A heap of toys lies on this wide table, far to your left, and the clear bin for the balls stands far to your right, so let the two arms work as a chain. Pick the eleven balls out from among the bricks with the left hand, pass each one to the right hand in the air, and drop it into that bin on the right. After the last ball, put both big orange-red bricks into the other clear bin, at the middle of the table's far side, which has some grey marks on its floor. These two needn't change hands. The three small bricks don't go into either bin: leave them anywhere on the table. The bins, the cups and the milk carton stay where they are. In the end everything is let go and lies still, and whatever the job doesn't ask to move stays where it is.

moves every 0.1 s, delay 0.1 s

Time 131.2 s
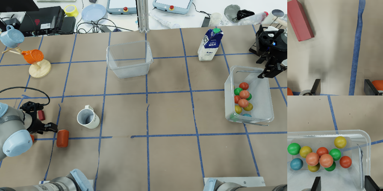C566 R615648342500600500519500598071 L370697288500600499599500511071

hold
L500493500
L500487500
L500468500
L499450501
L504437499
L509428496
L525435490501501500500
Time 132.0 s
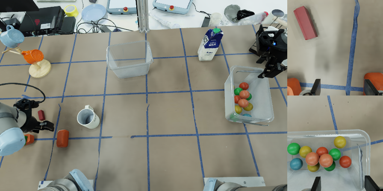C566 R615648342500600500519500598071 L370685287500600499599500512071

L540444484
L549461480
L553475479
L545487481
L537494484
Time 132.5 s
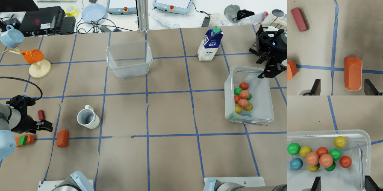C566 R615649342500600500519500598071 L382671283500600500599500511071

L524497489
L515498494
L508499497
L504499498
L503500499
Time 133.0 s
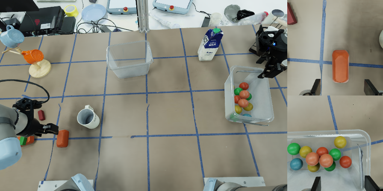C566 R615649342500600500519500598071 L388670280500600500599500511071

hold
hold
hold
hold
hold
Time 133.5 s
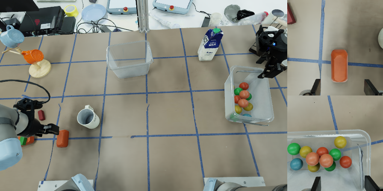C566 R615649342500600500519500598071 L389671280500600500599500511071

hold
L499506500
L499513500
L499529500
L499544499
L500549499
L500549499
L500544499
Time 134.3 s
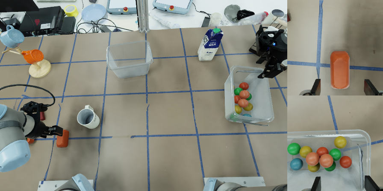C566 R615649342500600500519500598071 L389681280500600500599500510071

L500539499
L500535499
L500532499
L500528499
L500525499
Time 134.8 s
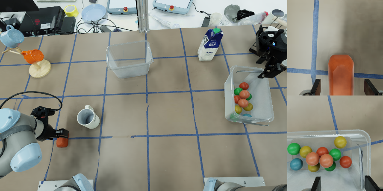C566 R615649342500600500519500598071 L389692280500600500599500510071

L499518500
L499512500
L499506500
L499503500
hold
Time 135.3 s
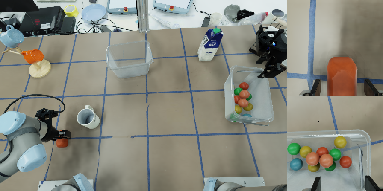C566 R615649342500600500519500598071 L389696280500600500599500510071

hold
hold
L500500500500499500460
L500499500500499500460
L500499500500499500460
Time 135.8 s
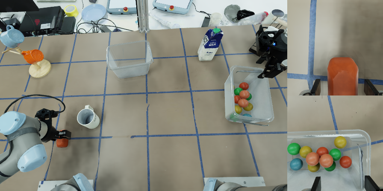C566 R615649342500600500519500598071 L389697280500600500599500511070

hold
L500499500500500500460
L500499500500500500460
L500493500500500500460
L500487501500500500460
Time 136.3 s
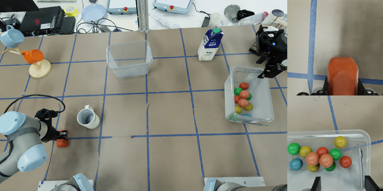C566 R615649342500600500519500598071 L389697279500600500599500511042

L500468501
L500451501
L503429504
L506411507
L517404518
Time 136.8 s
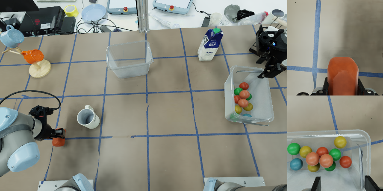C566 R615649342500600500519500598071 L389683280500600500599500512042

L526401528500500499490
L540411543
L551422555500499498490
L562439567
L569453574500499497490
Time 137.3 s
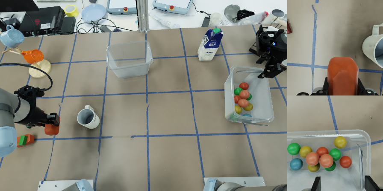C566 R615649342500600500519500598071 L399656292501600500599499512042

L574468580501499497490
L577479583501499497490
L578488585501499497490
L579494586500499496490
L580498587500499496490
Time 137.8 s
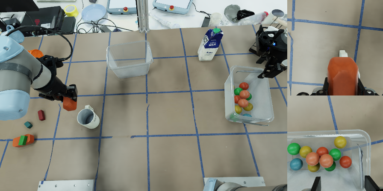C566 R615649342500600500519500598071 L420648316504600500599496514042

L580500588500499496490
L580501588500499497490
L580501587501499497490
L580502587501499497490
L580502586501499497490
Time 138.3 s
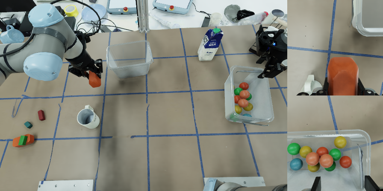C566 R615649342500600500519500598071 L443648343508600501599492515042

L580502586
L580503586500499497490
L576503582
L572503579
L563503568
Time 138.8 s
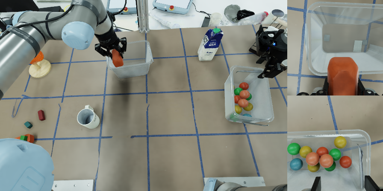C566 R615649342500600500519500598071 L466648369511599501598489516042

L555503559
L542503544
L532502532
L521502520
L513502512
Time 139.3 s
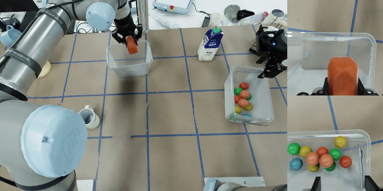C566 R615649342500600500519500598071 L479648384511599501598489516042

L507502506
L504502503
L503502501
L502502500
L502502500
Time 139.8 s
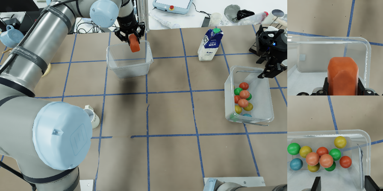C566 R615649342500600500519500598071 L481648386511599501598489516042

hold
hold
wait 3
L499506499
L498512498
L497531496
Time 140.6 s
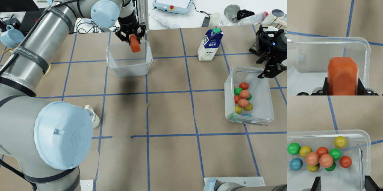C566 R615649342500600500519500598071 L481649386511599501598489516042

L496546494
L496561494
L496572495
L497578496
L497583497
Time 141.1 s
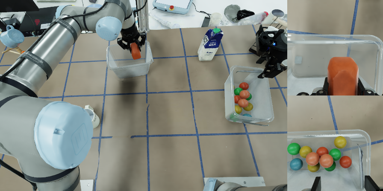C566 R615649342500600500519500598071 L481665384511599502598489516042

L498576498
L498568499
L498556499
L498547499
L498537499
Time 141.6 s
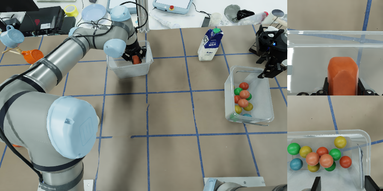C566 R615649342500600500519500598071 L481686384511599501598489516042

L498530499
L498521499
L498513500
L499508500
L499504500
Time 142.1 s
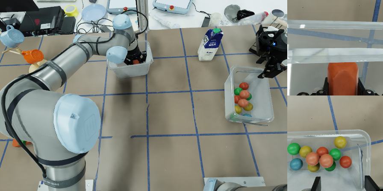C566 R615649342500600500519500598071 L481693384511599501598489516042

L499503500
L499502500
hold
hold
hold
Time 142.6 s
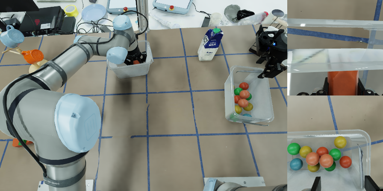C566 R615649342500600500519500598071 L480694384511599501598489516042

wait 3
L500499499500500499520
L500499499500500499520
L500499500500500499520
L500497500500500500520
L500491501501500500515
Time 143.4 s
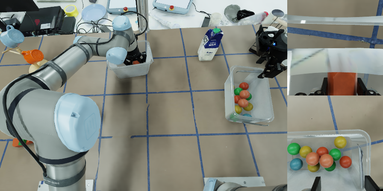C566 R615649342500600500519500598071 L480694384512599501598488516062

L500485501
L500466501
L500450501
L500427501
L500410500
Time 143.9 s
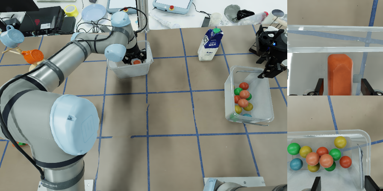C566 R615649342500600500519500598071 L480685384512599501598488516062

L494401495
L487398490
L470409476
L455421465500501501500
L439442451
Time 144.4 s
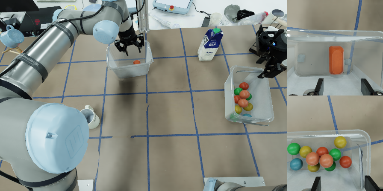C566 R615649342500600500519500598071 L476657381512599502598488516062

L426461441499502502500
L418478434499502502500
L413490430499502503500
L411498428500502503500
L411502427500502503500
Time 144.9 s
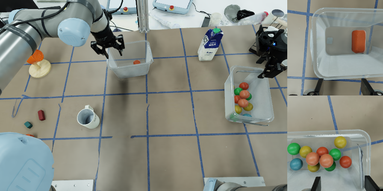C566 R615649342500600500519500598071 L453647362510599501598490514062

L410505427500503503500
L410506427500503503500
L410506427500503503500
L410506427500503503500
L410506427500503503500
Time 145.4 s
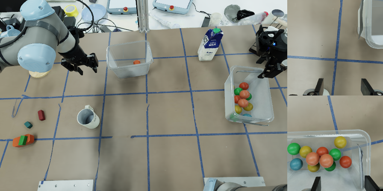C566 R615649342500600500519500598071 L426648340507600501599492511062

L410507427499503503500
L410508427499503503500
L410509427499503503500
L411511427499503503500
L411512427500503503500
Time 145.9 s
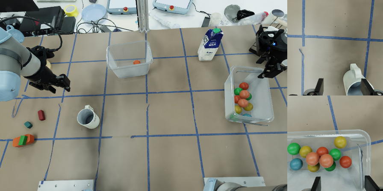C566 R615649342500600500519500598071 L398650318505600500600495508062

L411515427500503503500
L411518427500503503500
L412522428500503503500
L413526428499503503500
L418529432499502502500
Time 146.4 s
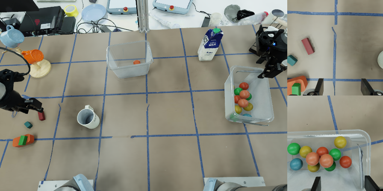C566 R615649342500600500519500598071 L371655297502600500600498505062

L423532436
L434531445499501502500
L443529452
L457523464
L468518473
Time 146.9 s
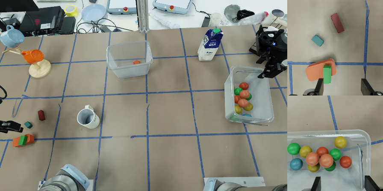C566 R615649342500600500519500598071 L351664280500600500600500504062

L480512483
L488508490
L494504494
L497503497
L498502498
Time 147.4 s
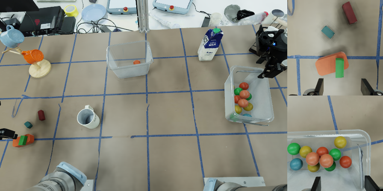C566 R615649342500600500519500598071 L346667276499600500600501504062

L499501499
hold
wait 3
L500506500500500500479
L500512500501500500479
L500528500501500500479
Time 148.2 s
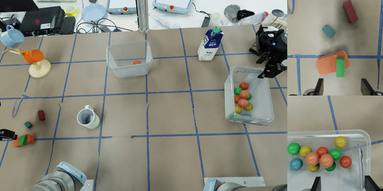C566 R615649342500600500519500598071 L345668275499600499600501504062

L500542500
L501546500500500500494
L501547500
L501540500
L501534500
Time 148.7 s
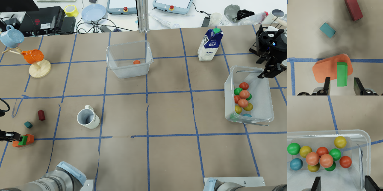C566 R615649342500600500519500598071 L345680275499600499600501504041

L501528500
L501523500
L501516500
L501510500
L501505500
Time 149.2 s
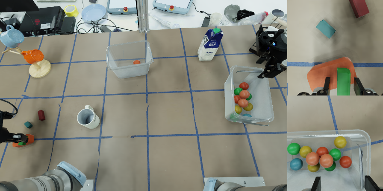C566 R615649342500600500519500598071 L345687275499600499600501504041

L501503500
hold
hold
hold
hold
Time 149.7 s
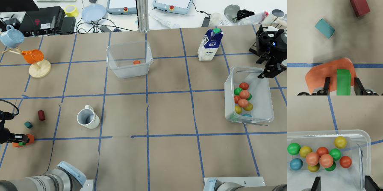C566 R615649342500600500519500598071 L346688275499600499600501504041

hold
L500499500500500499460
L500499500500500499460
L499498500501500500460
L499498501
L499492500501499500474
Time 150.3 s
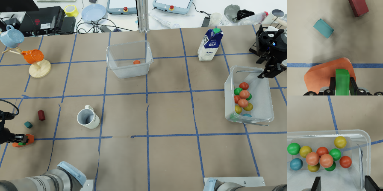C566 R615649342500600500519500598071 L346688275500600499600500503019

L499486500500499500481
L509476503500506500481
L518467506500513500481
L537471512500526500490
L554478517500537500490
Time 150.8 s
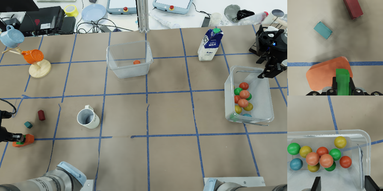C566 R615649342500600500519500598071 L348681276500600500600500497019

L557499517500543500490
L556517516500545500490
L543537511499541500490
L529549508499535500490
L518549504499525500490
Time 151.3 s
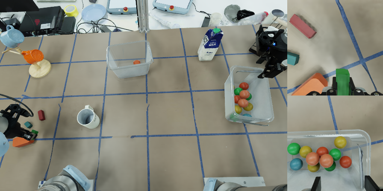C566 R615649342500600500519500598071 L363684281500600500590500456019

L510545501499516500490
L506536500500509500490
L504529499500504500490
L502520499
L502513499
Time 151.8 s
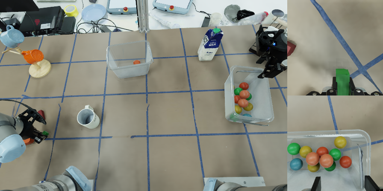C566 R615649342500600500519500598071 L365695281500600500583500444019

L502508499
L502505499
L502503499
L501502499
hold
